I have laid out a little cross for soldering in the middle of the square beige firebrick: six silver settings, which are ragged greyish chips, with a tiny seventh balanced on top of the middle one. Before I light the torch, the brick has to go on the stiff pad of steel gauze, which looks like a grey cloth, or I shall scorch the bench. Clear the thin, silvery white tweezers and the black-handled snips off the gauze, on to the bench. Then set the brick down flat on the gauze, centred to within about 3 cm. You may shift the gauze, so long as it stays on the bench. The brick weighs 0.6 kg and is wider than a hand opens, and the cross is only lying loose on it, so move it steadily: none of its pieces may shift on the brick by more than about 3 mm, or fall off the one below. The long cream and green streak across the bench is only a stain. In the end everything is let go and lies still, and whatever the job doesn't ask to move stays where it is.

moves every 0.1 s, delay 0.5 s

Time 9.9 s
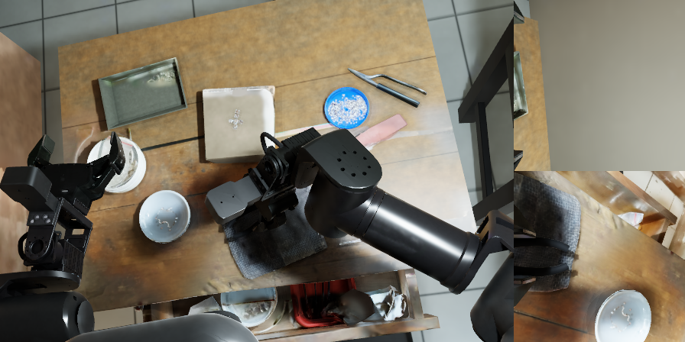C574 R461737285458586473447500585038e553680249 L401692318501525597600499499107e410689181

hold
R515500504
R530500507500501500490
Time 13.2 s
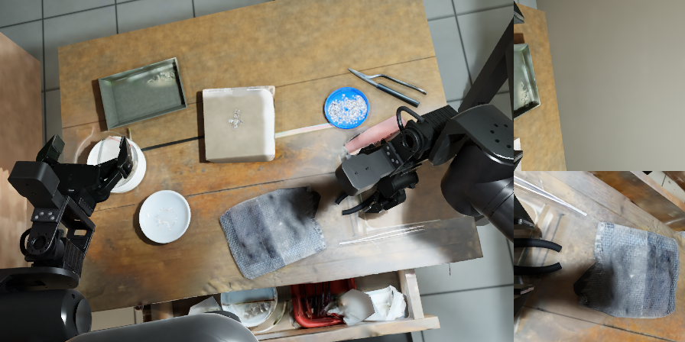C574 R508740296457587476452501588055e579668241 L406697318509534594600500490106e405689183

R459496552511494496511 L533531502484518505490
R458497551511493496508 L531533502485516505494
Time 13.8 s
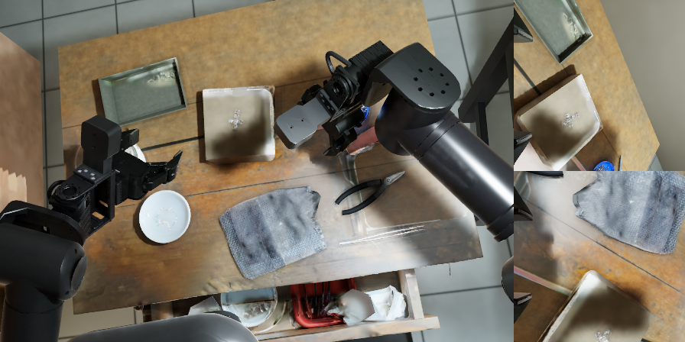C574 R488732324466594490442488580071e559669261 L427717316537568563587498450082e386685205

R491501515 L508510501497503501500
R497499505 L503502501
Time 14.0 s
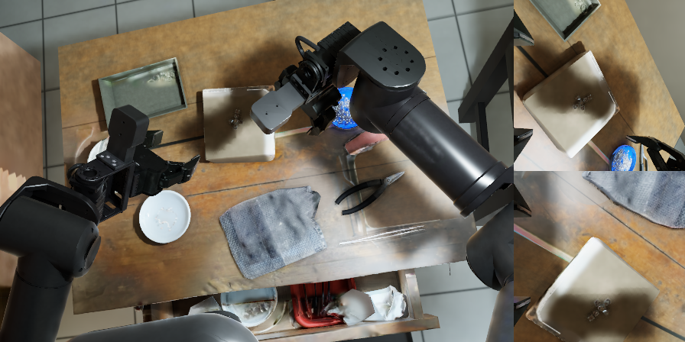C574 R480732334469595496438483576077e549667268 L433724316542576550581495441079e385683214

hold
hold
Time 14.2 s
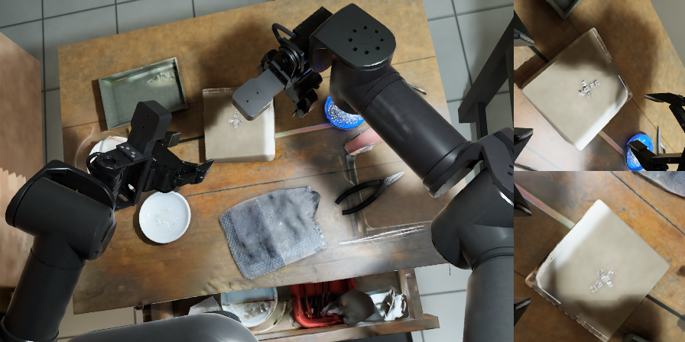C574 R473734342471596500435481574077e539663274 L438730316544580542576492436078e385681219

hold
R499508500 L501509503
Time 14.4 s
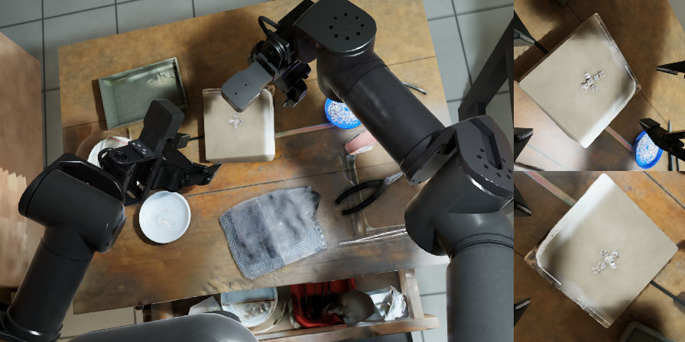C574 R470734347472596502434480572077e532660277 L440734315544581538574491433078e385681222

R497516499 L502517505
R497520496 L503521503
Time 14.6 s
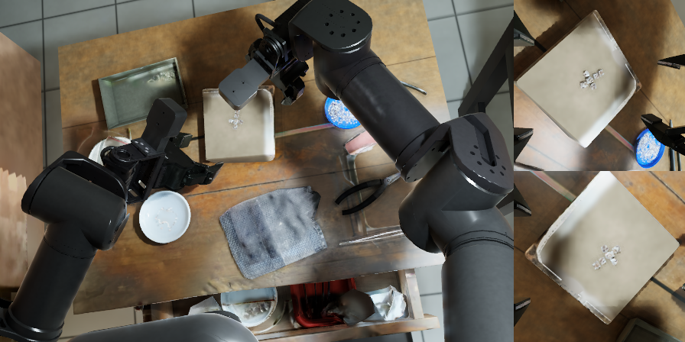C574 R470734347472596502434480572077e531659278 L440734316544582537574491433078e386681223

R497519496 L503520503
R498515498500499500491 L502517502500500500490
R498512499500499500491 L501513501500500500490
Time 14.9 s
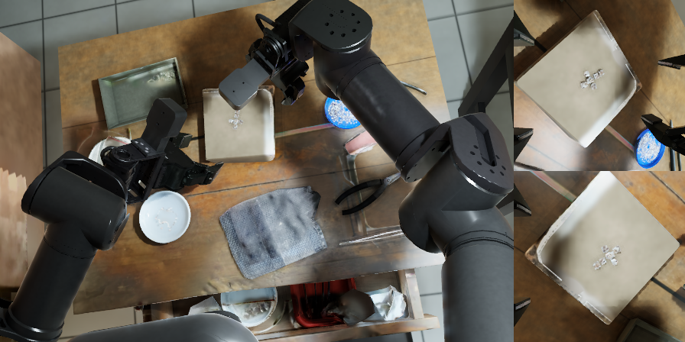C574 R470735347472596502434480572077e530659278 L440735316544581538574491433078e386681223

R499505500500500500484 L501507500500500500483
R500501500500500500489 L501504499500500500488
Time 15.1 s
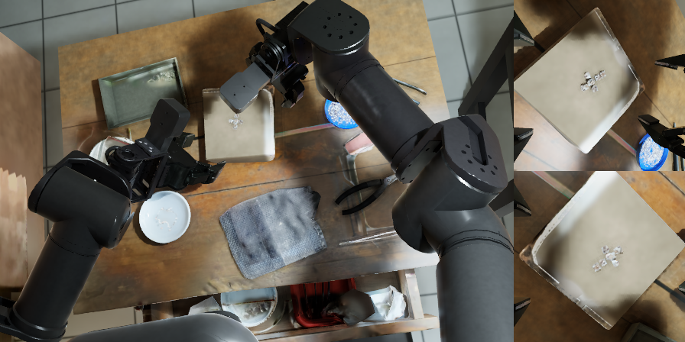C574 R469739347472596502434479572077e528659278 L441738317544581538574491433078e387681223

R499500500500500500487 L501501500500500500487
R499500499500500500492 L501500500500500500492
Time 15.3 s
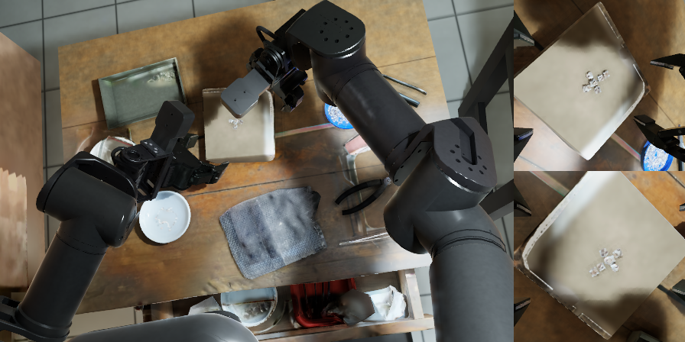C574 R468742346472596502434479572076e526659278 L441742317544581538574491433077e388682223

R498501497499499500489 L502500501500500500487
R495501495499499501491e500497502 L503499501501501500489
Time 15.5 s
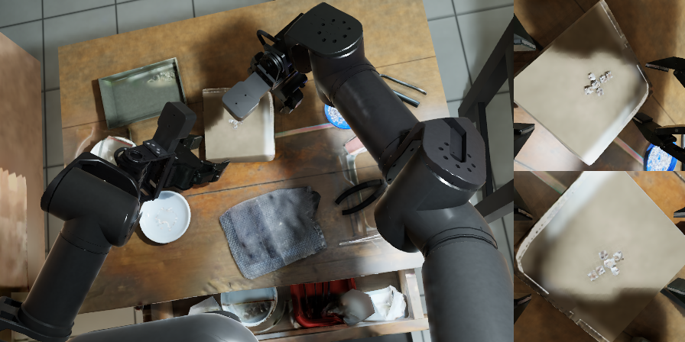C574 R468745346472596502434479572069e523658278 L442744318544581538574491433068e388682223

R493500495499499501488e501497502 L504497503501501499486
R490499494500497501489 L506495504502501499487
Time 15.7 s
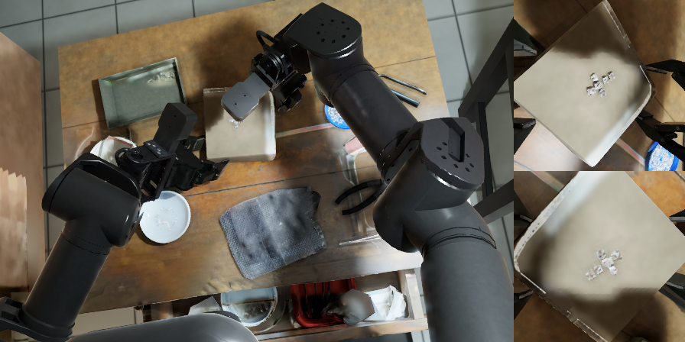C574 R468745346472596502434479572060e523658278 L441744318544581538574491433061e389682223

R489497494500498501490 L506492505502501499487
R488496494499498502491 L506491505
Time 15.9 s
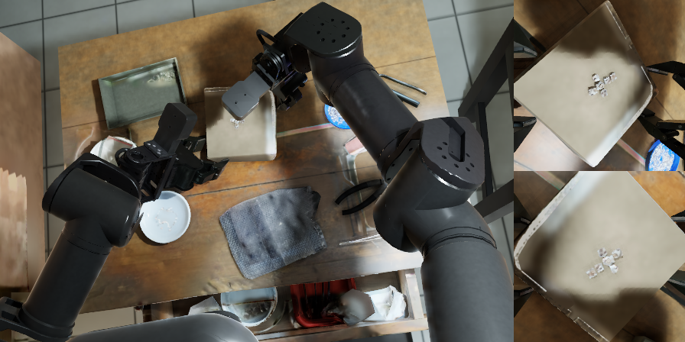C574 R468744347472596503434479572056e523658278 L441744318544582538574491433058e389682223

R488491494499497503490 L506487505
R488487494499498503490 L506482505
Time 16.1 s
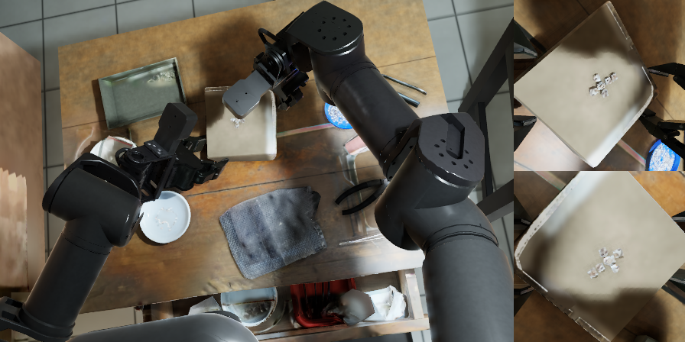C574 R469744347472596503435479573054e523657279 L441744318544582538574491433056e389682223

R487483494499498503490 L506477506503500498490
R487481494499498503490 L506475506503500498490
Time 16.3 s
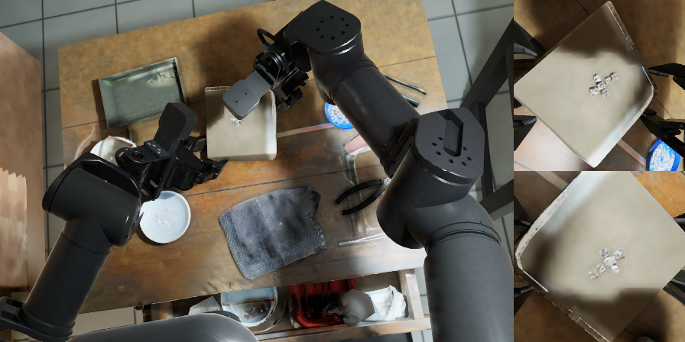C574 R469744347473596503434479572053e524657279 L441744318544582538574491433056e389682223

R487486494499498503490 L506481506503501498490
R487493493499498503504 L506487506502501498490
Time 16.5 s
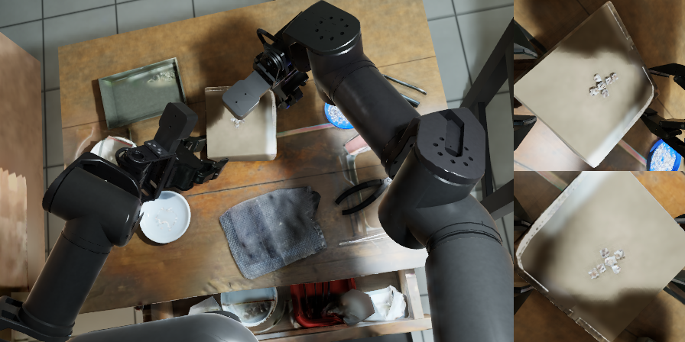C574 R469744347474596503434480572052e524657279 L441744318543582537574491433055e389682224

R488496493499499503500 L506491505
R488497493499499503490 L506491506502501498490
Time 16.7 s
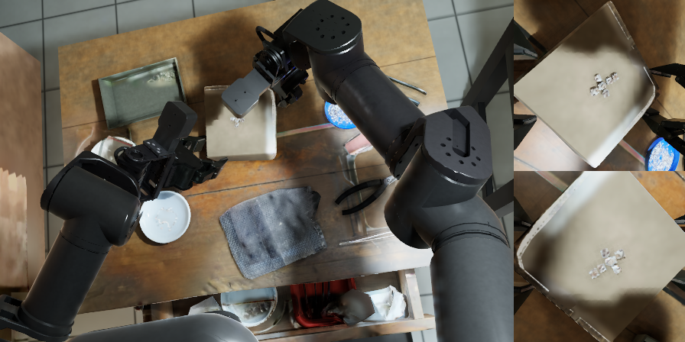C574 R469742347474596503433480572051e526657279 L441742317543582537574492433055e388682224

R488497493499498503490 L507491506503501498490
R488497493499498503504 L507491505503501498490
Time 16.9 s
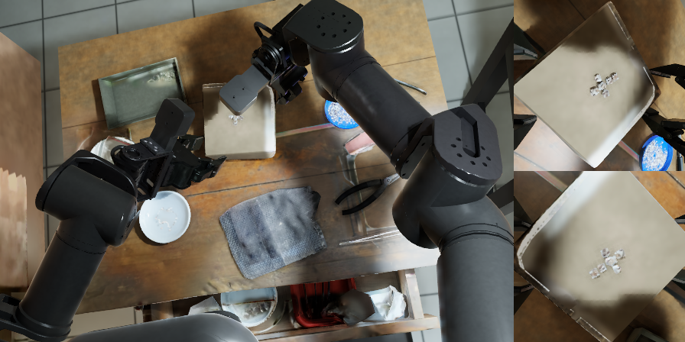C574 R469739347474596503433480572051e528657279 L441739318543582538574492434055e388682224

R488497493499498503500 L507491505503501498490
R488497493499498503500 L507491506503501499490
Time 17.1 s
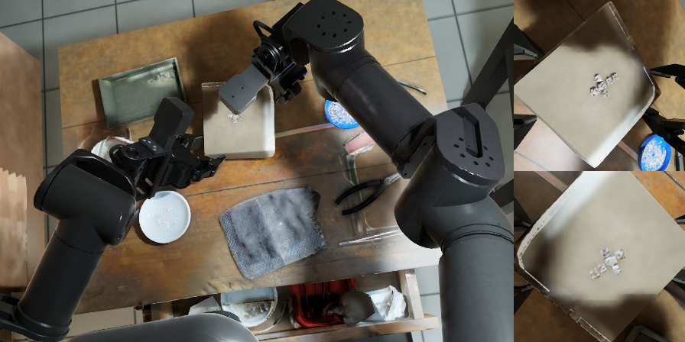C574 R469738347474596503434480572051e529657279 L441739318543582538574491434054e388681224

R488496494499498503490 L507491506502501499490
R488496494499498503490 L507491506502501498490
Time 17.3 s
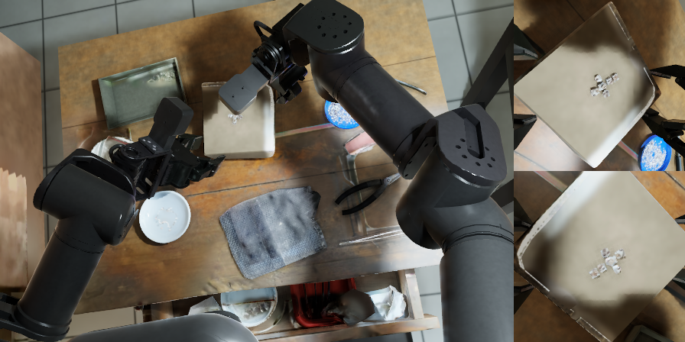C574 R469738347474596503434480572051e529658279 L441739318543582538574491434054e388681224

R488497493499498503504 L507491506503501498490
R488497493499498503500 L507491506503501498490
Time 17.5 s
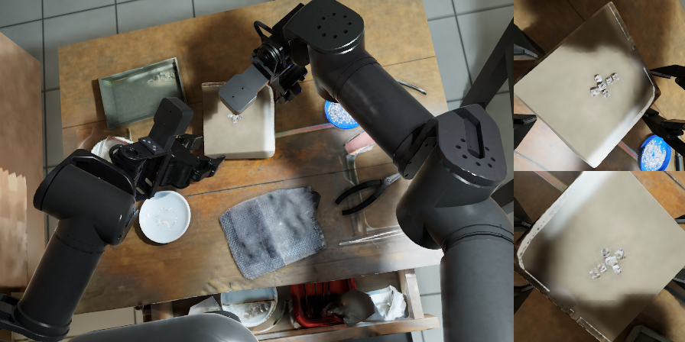C574 R469739347474596503434480572051e529658279 L441739317543582538574491434054e388681224

R487497493499498503500 L507491506503501498490
R487496494499498503500 L506491506502501498490
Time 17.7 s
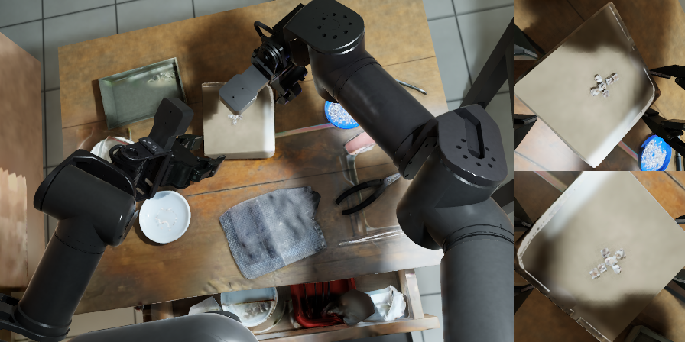C574 R469739347474596503434480572051e529658279 L441739318543582538575492434054e388681224

R487496494499498503500 L506491506502501498490
R486497484499496503500 L511489500503500498490
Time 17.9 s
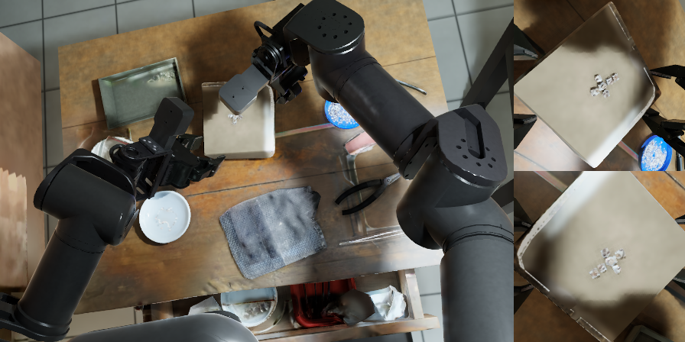C574 R469739347474596503434480572050e529658279 L441739318543582538575492434054e388681224

R484497475499494503500 L516487494504499498490
R489499465499493503500 L521489482504497498490
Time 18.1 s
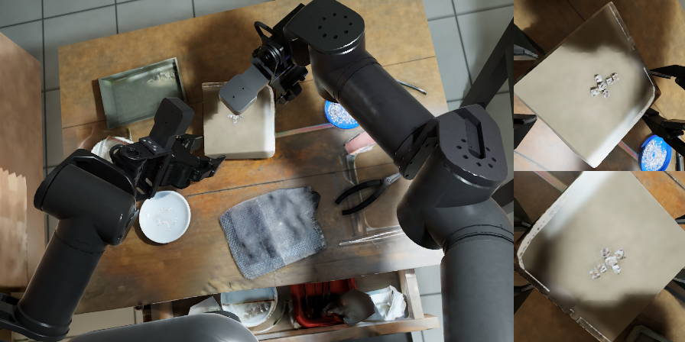C574 R469739347474596503434480572050e530658279 L441739318543582538574492434054e388681224

R493499458498492503500 L523489474503496497490
R496499452497491503500 L526489468503496496490
R496499450498491503500 L526489466503496497490
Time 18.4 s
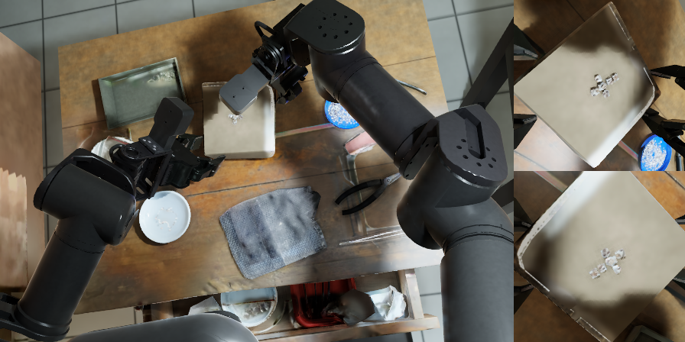C574 R469738347474596503434479572050e530658278 L441739317543582538575492434054e388682223

R497500448498491503500 L526489465503496497490
R498500448497491503500 L525489465503495497490
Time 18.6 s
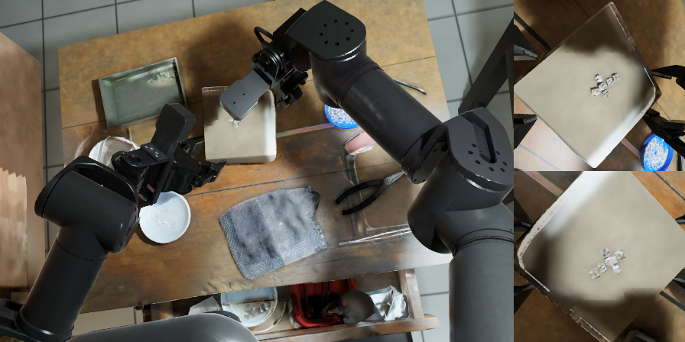C574 R470738344474596504432479571050e534660277 L442739314541582539576493436053e389683220

R499500448497491503500 L525489465503495496490
R500500448497491502500 L525490466503495496490
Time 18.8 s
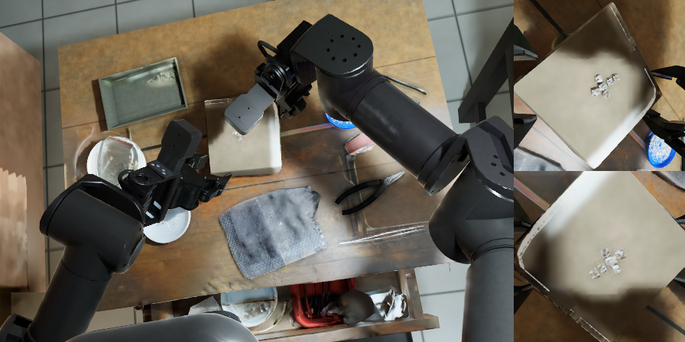C574 R471738338474596503430479568050e541663274 L445739307539583541579493439053e391685214

R500500447497491502500 L524490466503494497490
R500500447497491502500 L524490466503494497490
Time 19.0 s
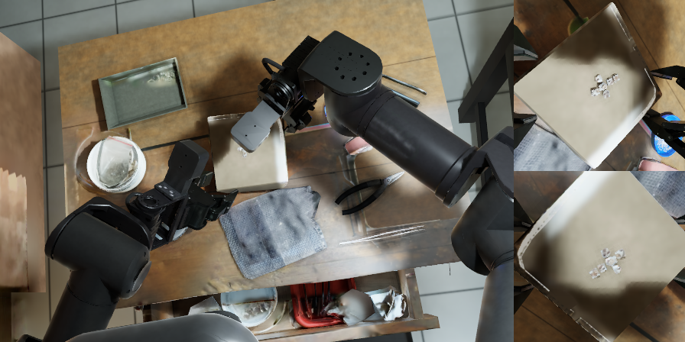C574 R473738331474596502428479566050e547665271 L448739298537583542581493442053e393688206

R500501450497492502500 L522491470503495497490e509493465
R499502454497492502500 L520492475503496497490e505492470
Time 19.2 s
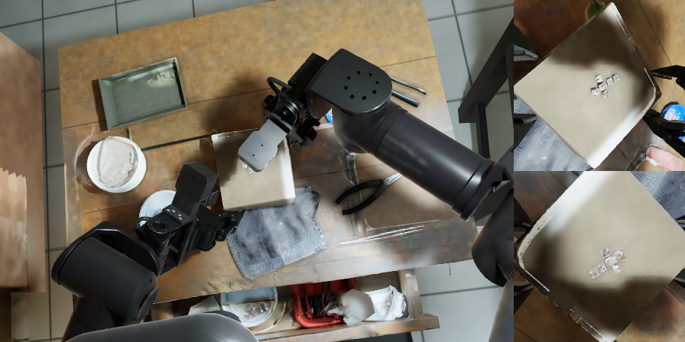C574 R475738323473596501425479563050e553667267 L451739290536583544583493445053e397689197

R498506466497494502500 L514497485503498497490
R497509475498496502500 L510502493502499498490
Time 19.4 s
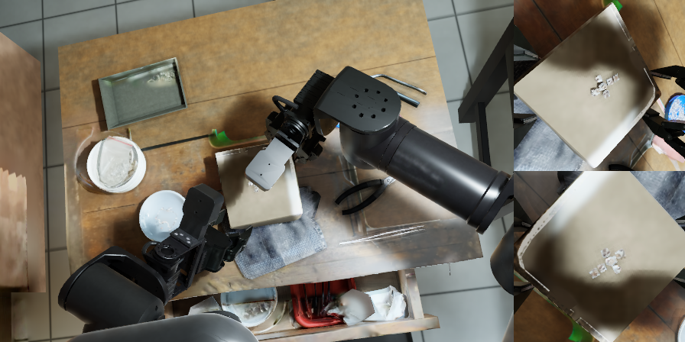C574 R477738316473596499422479560050e558668264 L454739281534582545585493448053e400689189

R495508483498497502500 L506502500
R494507488498497502500 L505501503
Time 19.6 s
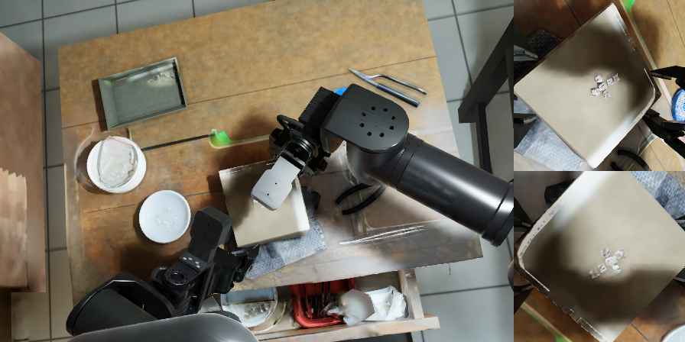C574 R478738309474596499420479556050e562668261 L458739273532582547587493452053e403688180

R495505491498498501506 L503500503502499498508
R496504491 L501501501501500499500
